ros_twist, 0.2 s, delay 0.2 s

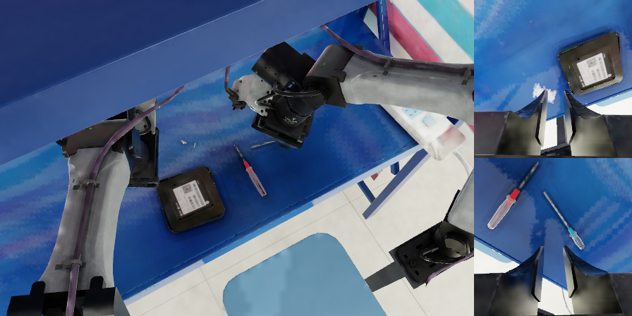R 320 -129 67, 24 23 -94, 71 -71 1, 28. L 352 156 106, 29 -16 -94, -49 -87 0, 23. Camera 14 144 841, 37 -20 -91, -47 -88 0

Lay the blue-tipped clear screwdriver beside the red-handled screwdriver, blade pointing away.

right_twist: {linear: {x: 0.027, y: -0.064, z: -0.001}, angular: {x: 0.01, y: -0.01, z: 0.71}}
right_gripper: {position: 0.029}
left_twist: {linear: {x: 0.000, y: 0.000, z: 0.000}, angular: {x: 0.00, y: 0.00, z: 0.00}}
left_gripper: {position: 0.024}
